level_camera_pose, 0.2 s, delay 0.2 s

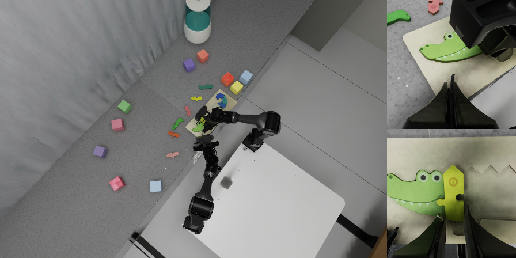R 88 1338 411, -15 98 14, 63 -2 77, 20. L 52 1348 327, -23 63 74, 97 5 25, 0. Camera 1365, 0 96 27, 100 0 0
R522834353485598514563498577020 L513837332477563574597505525000

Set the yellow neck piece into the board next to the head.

R522835353485598514563498577014 L513837331477564574596505526000
